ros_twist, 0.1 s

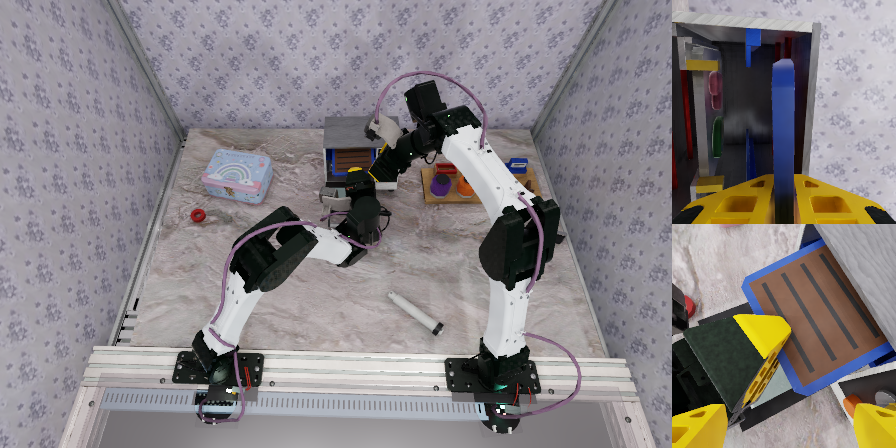R 432 -55 221, 27 58 -77, 90 -43 -1, 60. L 448 3 160, 98 20 4, -6 5 100, 7. Camera -167 13 906, 53 4 -85, 3 -100 -2

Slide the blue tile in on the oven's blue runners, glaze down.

right_twist: {linear: {x: 0.000, y: 0.000, z: 0.000}, angular: {x: 0.00, y: 0.00, z: 0.00}}
right_gripper: {position: 0.060}
left_twist: {linear: {x: 0.000, y: 0.000, z: 0.000}, angular: {x: 0.00, y: 0.00, z: 0.00}}
left_gripper: {position: 0.000}
